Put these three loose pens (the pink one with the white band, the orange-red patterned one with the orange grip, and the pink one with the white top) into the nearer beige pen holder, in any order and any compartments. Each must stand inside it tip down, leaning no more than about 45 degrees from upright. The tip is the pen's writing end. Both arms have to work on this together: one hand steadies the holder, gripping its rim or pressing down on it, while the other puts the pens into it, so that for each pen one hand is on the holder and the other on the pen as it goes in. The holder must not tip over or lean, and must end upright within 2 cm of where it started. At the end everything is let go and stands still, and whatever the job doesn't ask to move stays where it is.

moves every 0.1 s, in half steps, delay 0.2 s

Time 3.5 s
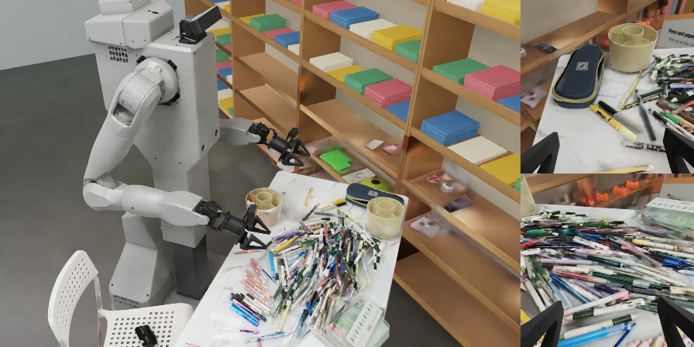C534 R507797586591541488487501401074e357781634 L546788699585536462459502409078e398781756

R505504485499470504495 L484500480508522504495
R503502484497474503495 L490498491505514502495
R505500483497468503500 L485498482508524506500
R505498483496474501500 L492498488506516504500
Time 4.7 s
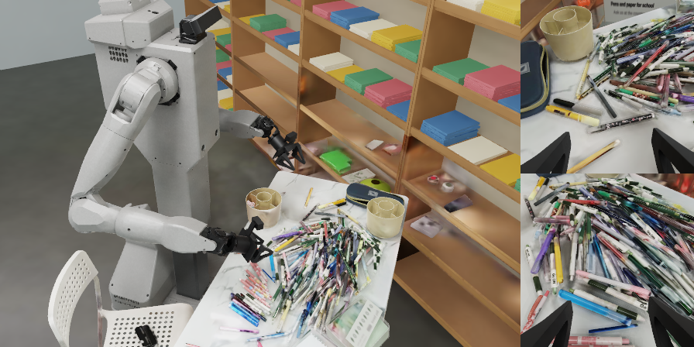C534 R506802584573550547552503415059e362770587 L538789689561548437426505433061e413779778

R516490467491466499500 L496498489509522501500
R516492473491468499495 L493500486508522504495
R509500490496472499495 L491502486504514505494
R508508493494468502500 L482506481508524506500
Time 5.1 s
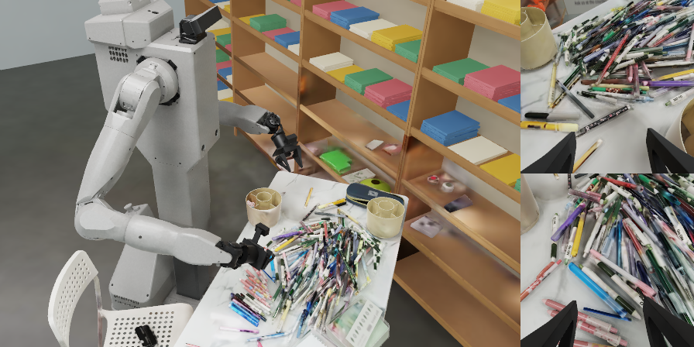C534 R506804579552556564577502436052e373763570 L535789684544555429413506451053e427776789

R512494485495476498500 L499498492506514500500
R513496483493470498495 L493500486508522504495
R512494485495474498495 L495500493505514502495
R514500485493462498500 L488506485508522506500
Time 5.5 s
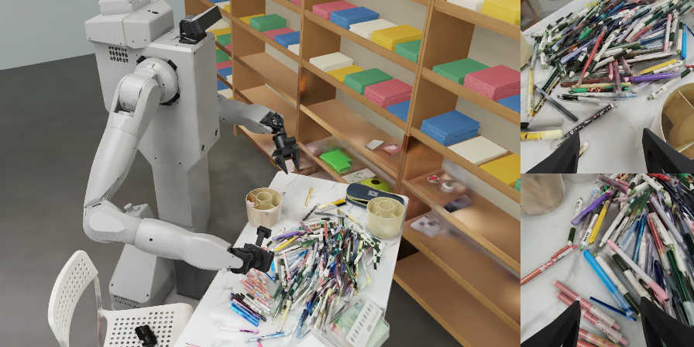C534 R505807580536558573589503454047e382761565 L532790680532559426407504464047e436775793

R511504483490450497494 L488502479510530505495
R513510483489438498494 L484504472511538507495
R519506481488436496495e606474470 L493498475512536504491
R519508482489432493500e609470472 L492502473512536504494e605472509
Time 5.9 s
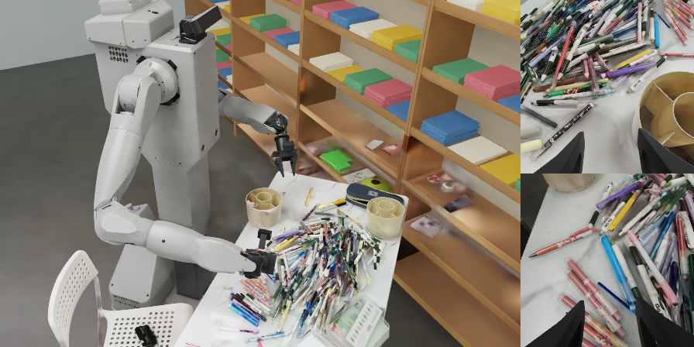C534 R504810577514562577598504479039e392759561 L527792675514564424402500482040e447772796

R515516482487424494500e611466473 L484508461510534505495e593480494
R513522476485420493500e614448463 L480512456508532504500
R514536480487428492500e607442461 L486518460504518501500
R510552486488432491500e598448471 L493522469502506499500
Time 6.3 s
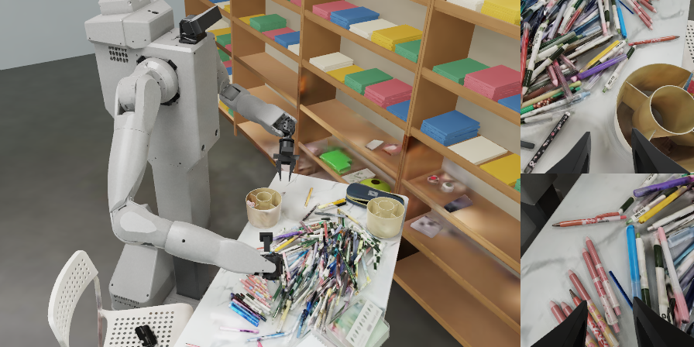C534 R504814576486566574599503516036e407756558 L522795669490570429401494509030e464769796

R508540482491450493500e575458477 L496516482
R510524480494466494500e552470486 L493510492
R515502484495482493500e531482491
R518488491498496494500
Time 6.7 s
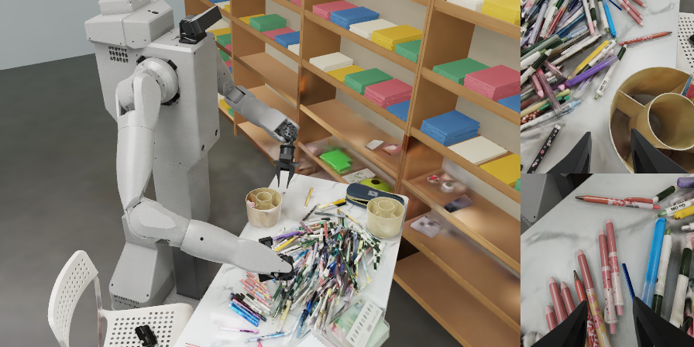C534 R502823576467569564590503543036e417751555 L521798665487571431401494512030e468770793

R514488497
R507494502
R506496504
R506496504
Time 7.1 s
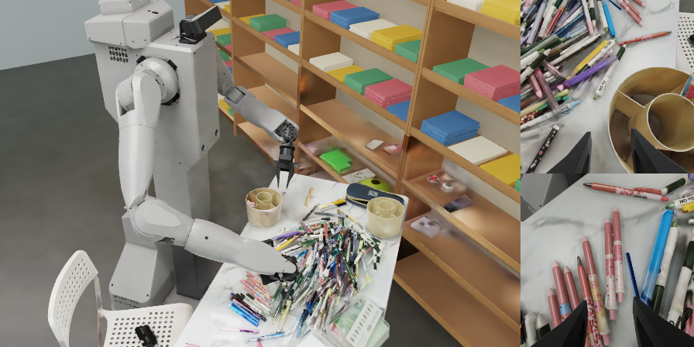C534 R504821574468571563590502544036e419749554 L521798664487571431401494512030e468770793

R506498504
R505498502
R504498501
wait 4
R498504513502500499477 L495512485
R497510527500498500477 L492524471
R493518539500496500487 L486538462
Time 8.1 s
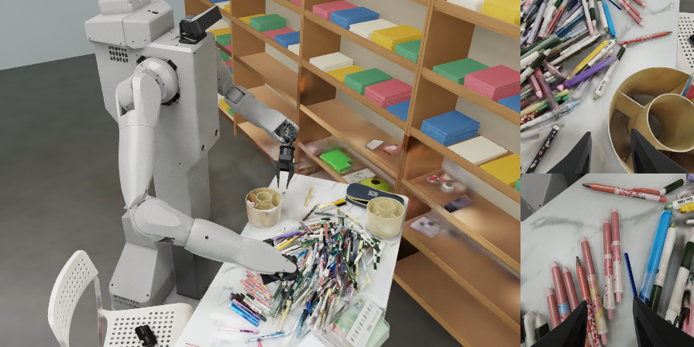C534 R504821574469571563590501543031e419749554 L521798664488571431401495512030e468770792

R490526548501494502500e507486489 L487550464
R488534545e512480487 L497546480
R493530528 L501538491
R510514505 L502526499
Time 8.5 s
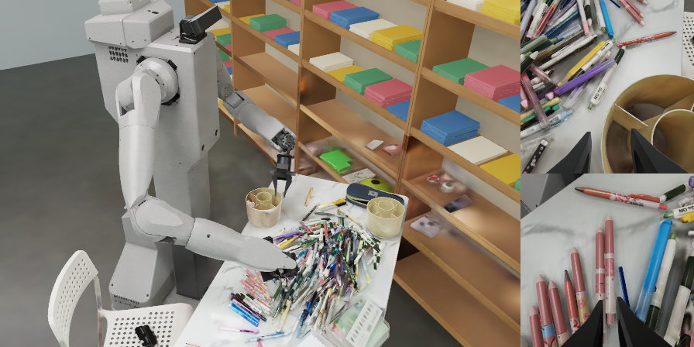C534 R502826582466571562589502546011e420749554 L518806658488571430401494512030e466773788

R509514497 L501518502
R499516498e511490494 L498510501
R499508504e508488493 L498506501
hold
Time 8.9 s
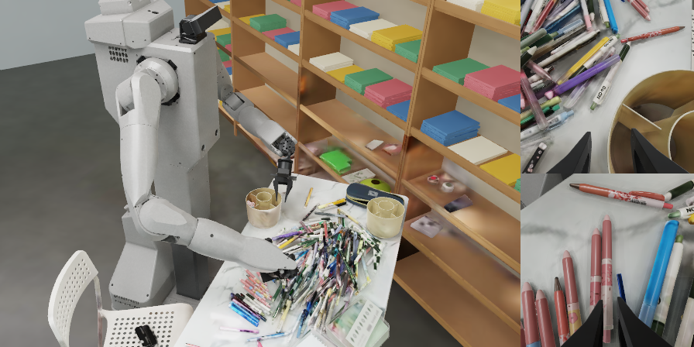C534 R503830583467571562589501546011e421748554 L519809658488571430401495512030e466774787

R509490497
R504494499
hold
hold
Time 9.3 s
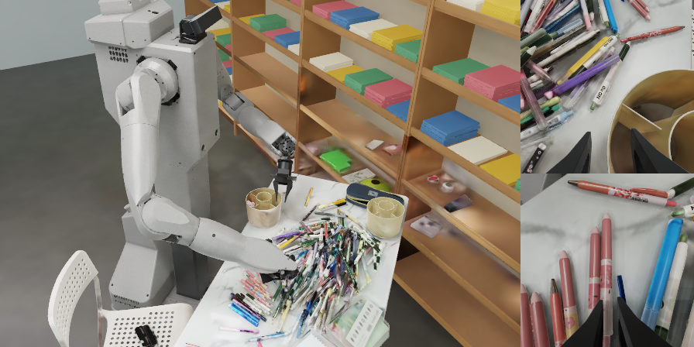C534 R503830584467571562589502546011e422747553 L519810658488571430401495512030e466774787

hold
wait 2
R497506499
R495512498
R497510497
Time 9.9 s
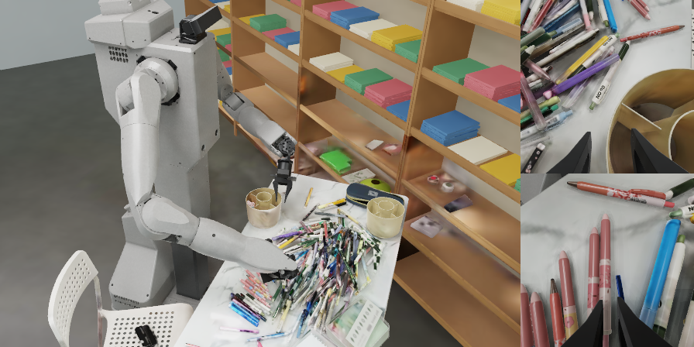C534 R503830584467571562589501546011e422747553 L519810658488571430401495512030e466774787

R498512501e510486492
R498516501e514484491
R501510497
R512504492
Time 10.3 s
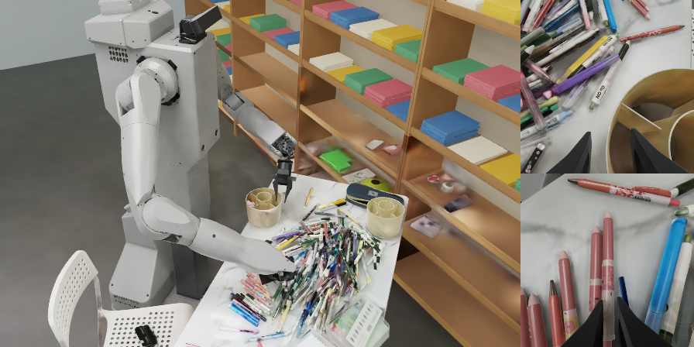C534 R500834586465570563588502547011e423747553 L519810658488571430401495512030e466774787

R511506494
R504508499
R501504504e508494497
R501502504e507492495
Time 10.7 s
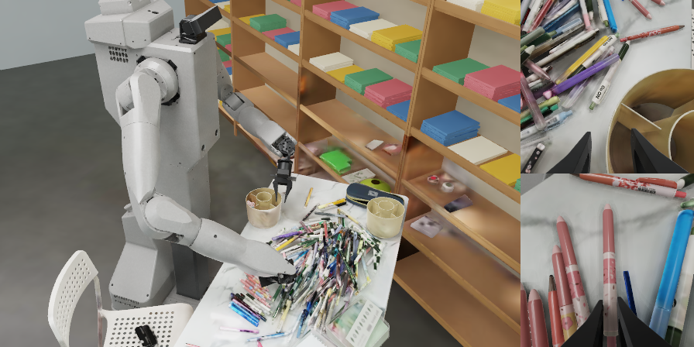C534 R502834583467571562589502546011e424746552 L519810658488571430401495512030e466774787

hold
hold
hold
hold
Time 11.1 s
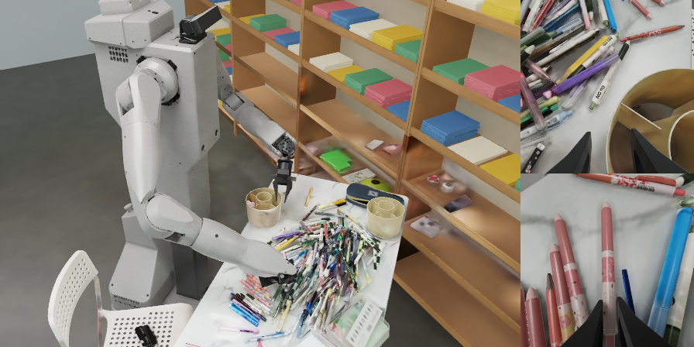C534 R502834583467571562589501546011e425745552 L519810658488571430401495512030e466774787

hold
R501500502500500500489 L500500500500500500490
R501500502500500500489 L500500500500500500490
R500502500500500500492 L500500500500500500495
R500502500500500500492 L500500500
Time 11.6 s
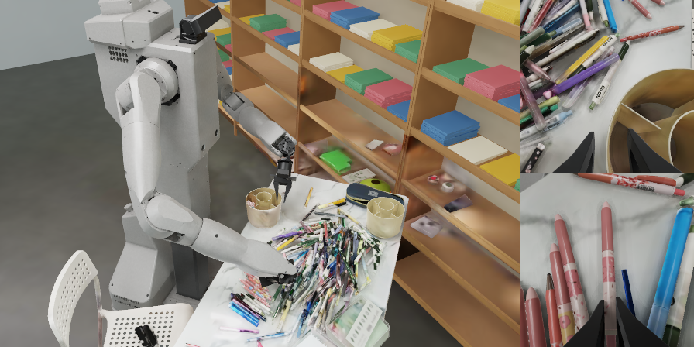C534 R502834583467571562589501546009e425745552 L519810658488571430401495512023e466774787

R500500500500500500492
hold
R499472503 L500500500500500500495
R499444504 L500500500500500500495
R500404513497496497492 L500498500500500500493
R501378508492492494492
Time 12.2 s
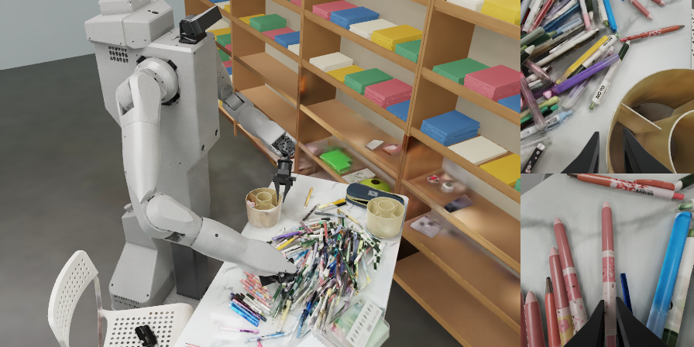C534 R502831586466570562588502547009e423742550 L519810658488571430401495512015e466774787

R503370520479480484492
R503376533468468477492e493428458
R501396544465460472492e503436467
R501408551463458469492
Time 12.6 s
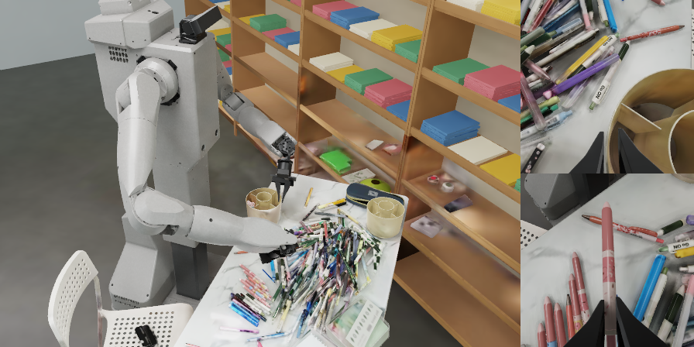C534 R502812589465578552584501555009e420735544 L519810658488571430401495512011e466774787

R507414555468458465492
R503426556473460465492
R500434559474460463492 L500500500500500500495
R499440562476460462492e516472492 L500500500500500500495
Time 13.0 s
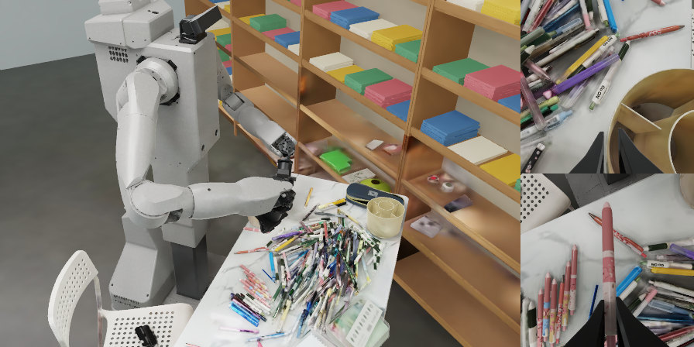C534 R503795600473594522564500577009e421726540 L519810658488571430401495512011e466774787

R496444572479460461492e519474493 L500500500500500500494
R506440570480460456492
R512440574484460455492
R504454582489460457492
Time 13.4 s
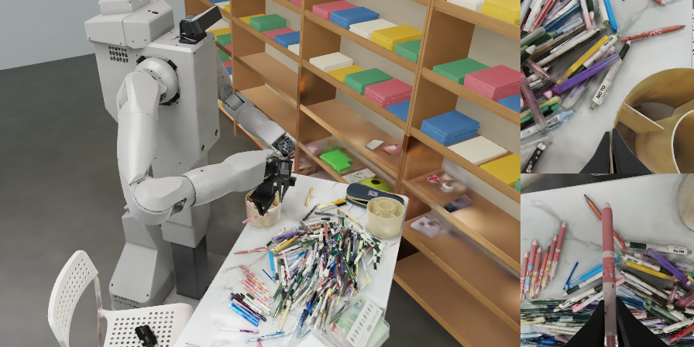C534 R502785612496600501541501591009e424723540 L519810658488571430401495512002e466774787

R501464587493458456492
R499468585493458458492
R500472596498460458492
R502474607502460457492
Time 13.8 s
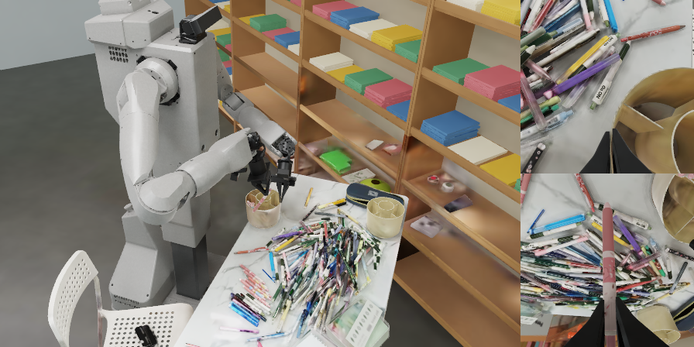C534 R505775627529595495514500599009e427725541 L519810658488571430401495512002e466774787

R506484617503468467492
R501496578501482485492
R509496584502486489492
R513494553500492489492
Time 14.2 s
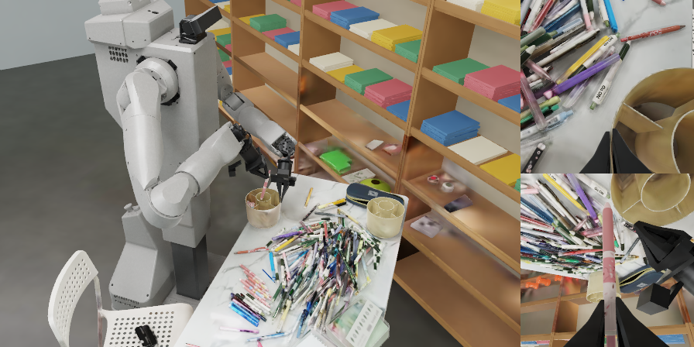C534 R506771647553585506489500599009e431731545 L519810658488571430401495512002e466774787

R517502558502498495492
R515512567
R512512545
R503504526e514520522
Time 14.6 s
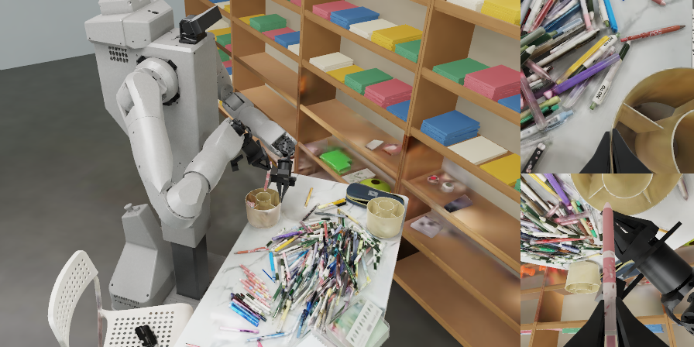C534 R509771658557582508485501599009e440737552 L519810658488571430401495512002e466774787

hold
R499502492
R500500494
R501500496
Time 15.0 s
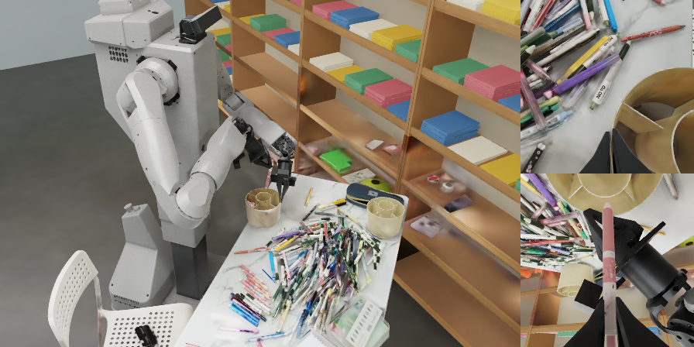C534 R509773664556582510484499599009e444741557 L519810658488571430401495512002e466774787

hold
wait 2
R501518497
R501538497
R496560499
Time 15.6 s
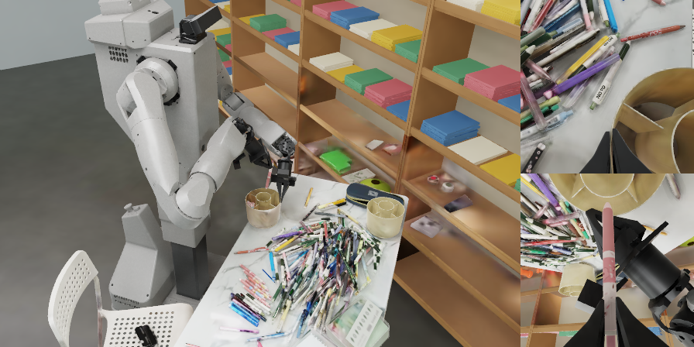C534 R510773663557582509485500599009e443741557 L519810658488571430401495512002e466774787

R489578498
R484584497
R484584497
R484582497e455538510
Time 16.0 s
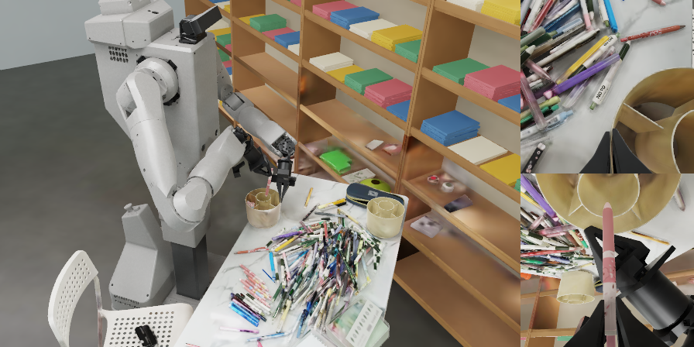C534 R509784663557582509484500599009e439744557 L519810658488571430401495512002e466774787

R484580497e452542513
R481572500
R485558499
R492530501500500500515
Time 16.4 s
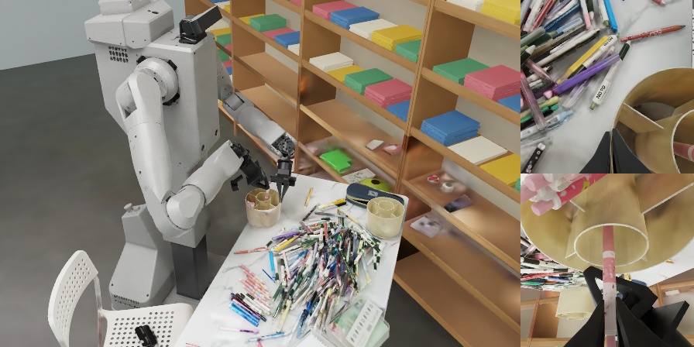C534 R506801662557582509484500599009e431750558 L519810658488571430401495512002e466774787

R500508500499500498515e484516508
R503500501500500500513e486512507
R497502503
R491508505
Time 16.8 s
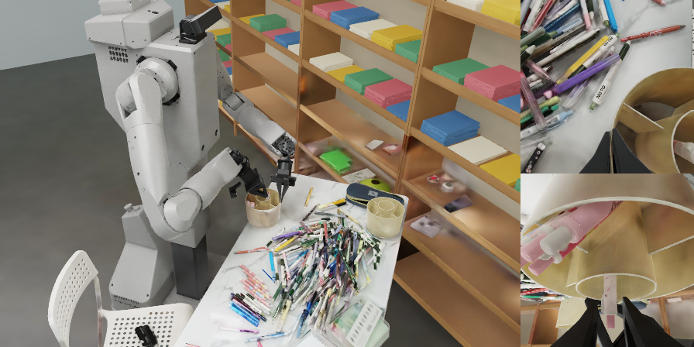C534 R506804662557582508485501599021e429752559 L519810658488571430401495512002e466774787

R495502504
hold
R494474494
R487448488
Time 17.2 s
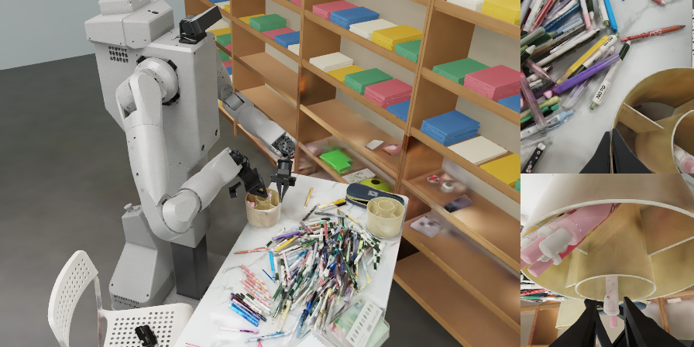C534 R505805662556582508485501599022e427753559 L519810658488571430401495512002e466774787

R486430448499502503500
R490426408498506505500
R499450373495520521505
R502474363493530534505
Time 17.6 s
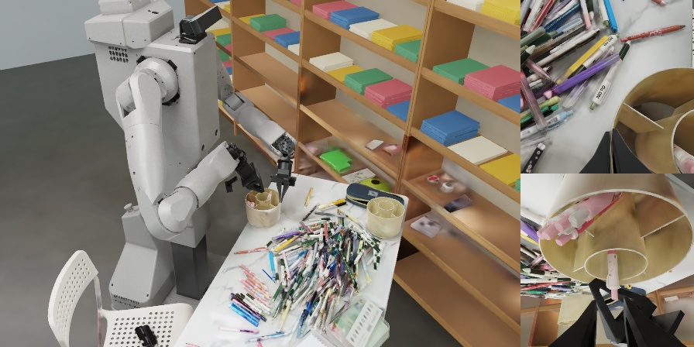C534 R501796658554584510485499599022e425749555 L519810658488571430401495512002e466774787

R506492381496536542505e486464473
R507498400499536545500e499474485
R505508409504536545500
R500516411506536547500
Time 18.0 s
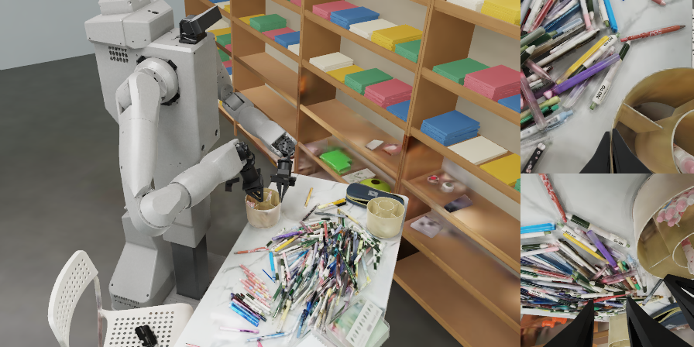C534 R502790632528596498510500600027e421737546 L519810658488571430401495512002e466774787

R508512404507536544505
R515510401509538543505
R514516404513538542505
R511520407517538541500e507462483
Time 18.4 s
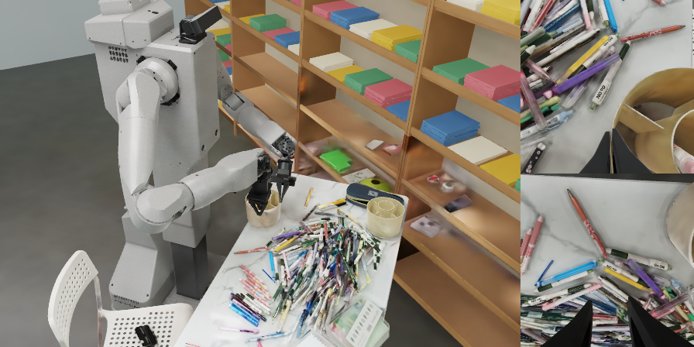C534 R500793618497600501531499595029e422733544 L519810658488571430401495512002e466774787

R509524407521538539500e505462483
R514522404522538539500
R520528397524538536500
R512542396525536535500
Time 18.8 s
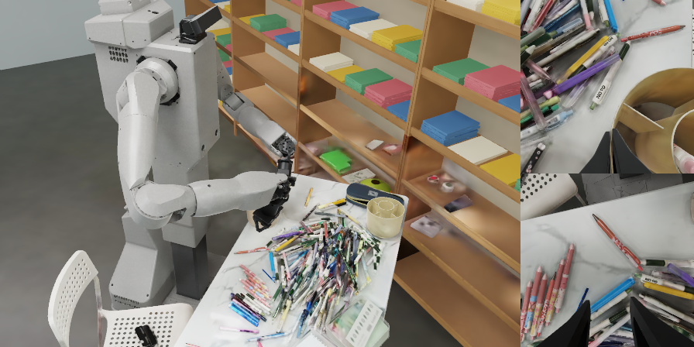C534 R500798602470593520554500584032e423728541 L519810658488571430401495512002e466774787

R508562397520528525500e516496503
R507580400514518516500e524502506
R503582431505508509500
R514568467
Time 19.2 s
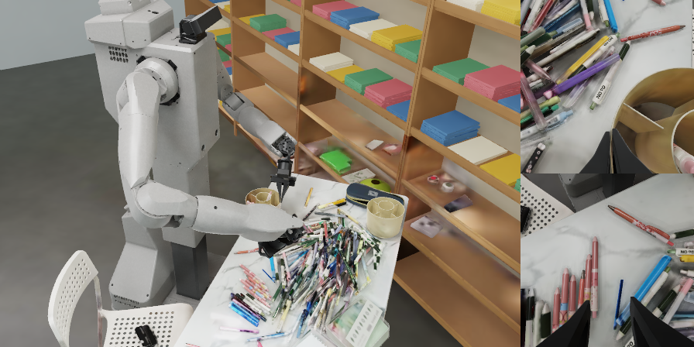C534 R501808581458580542572501570032e424728542 L519810658488571430401495512002e466774787

R508540497
R501518508e510502503
R498504505
R502496499
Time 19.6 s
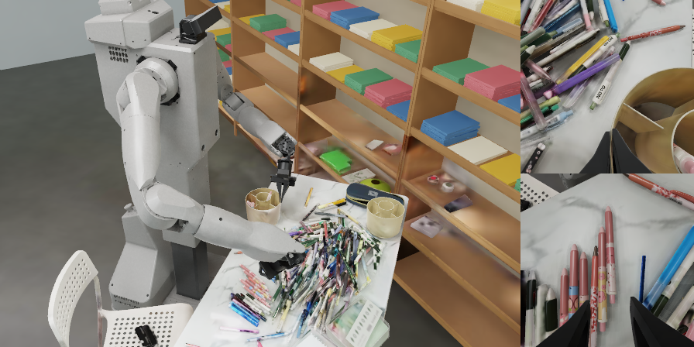C534 R502819574457579544574502568032e427730544 L519810658488571430401495512002e466774787

R509492497
R507494495
hold
hold
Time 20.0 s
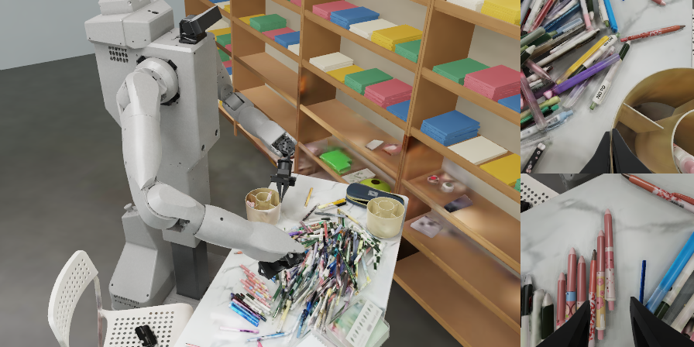C534 R502819575457579544573502568032e428730544 L519810658488571430401495512002e466774787

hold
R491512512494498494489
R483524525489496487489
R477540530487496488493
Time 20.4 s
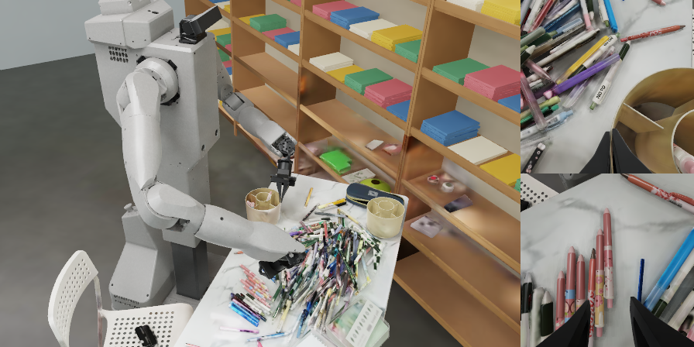C534 R503819575458580543573501568030e427730544 L519810658488571430401495512002e466774787

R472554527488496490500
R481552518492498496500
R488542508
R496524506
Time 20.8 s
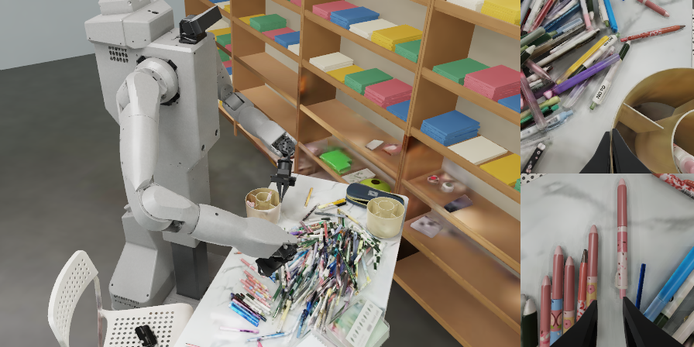C534 R500826579465587535571500571020e424731543 L519810658488571430401495512002e466774787

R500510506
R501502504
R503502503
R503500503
